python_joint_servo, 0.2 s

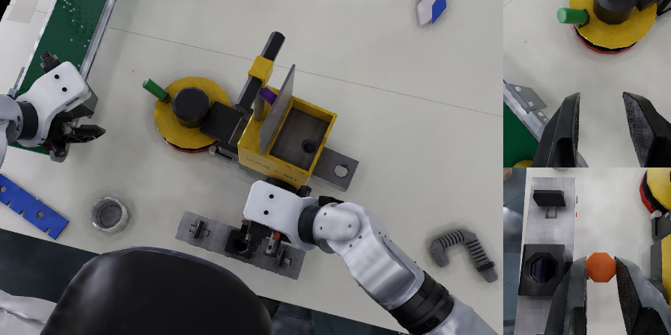R joints -34 -50 39 -35 28 49 37, 200 -6 109, 8 73 -68, 100 -8 3, 19. L joints -14 62 8 -12 -13 57 -64, 277 244 129, 42 -39 -82, -67 -74 1, 32. Camera 83 -36 761, 27 7 -96, 24 -97 0
right.servo_j([-0.587, -0.867, 0.674, -0.613, 0.483, 0.851, 0.651])
right.gripper.move(0.019)
left.servo_j([-0.251, 1.082, 0.140, -0.216, -0.228, 0.997, -1.126])
left.gripper.move(0.032)

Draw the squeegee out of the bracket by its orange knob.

right.servo_j([-0.693, -0.741, 0.839, -0.416, 0.387, 0.795, 0.706])
right.gripper.move(0.007)
left.gripper.move(0.030)
